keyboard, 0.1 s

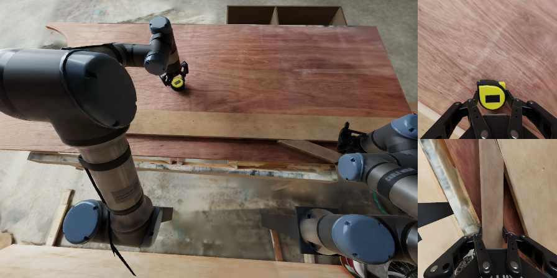R 531 749 202, 0 100 0, 40 0 91, 51. L -180 739 599, 1 100 1, 81 -1 58, 69. Camera 765, -3 93 37, 100 3 0

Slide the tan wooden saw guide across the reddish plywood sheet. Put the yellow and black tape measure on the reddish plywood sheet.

R> r2 s1 x40 L> x41
